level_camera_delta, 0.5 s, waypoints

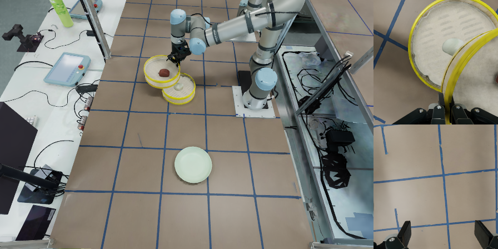R -5 673 1353, 0 100 0, 11 0 99, 89. L -16 851 911, 0 100 0, -89 0 -45, 8. Camera 1012, 4 87 49, 100 -5 0

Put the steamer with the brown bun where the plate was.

L487501265500449501492
